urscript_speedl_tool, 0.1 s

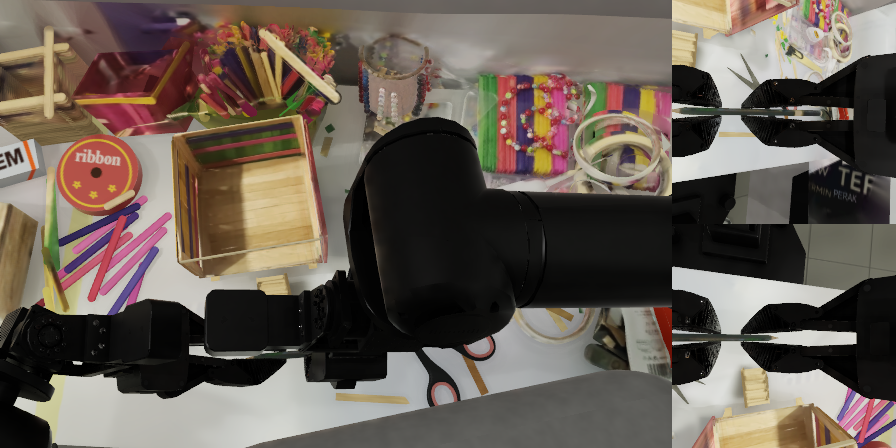R -25 771 83, -26 97 -1, -4 0 100, 7. L -64 784 82, 79 62 2, 3 0 -100, 7. Camera 897, 0 96 28, 100 0 0

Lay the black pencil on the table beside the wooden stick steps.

speedl(in_tool([0.000, 0.000, 0.000, 0.00, 0.00, 0.00]), a=5) # right
rq_move(172) # right
speedl(in_tool([-0.004, 0.003, 0.001, 0.00, 0.00, 0.00]), a=5) # left
rq_move(255) # left
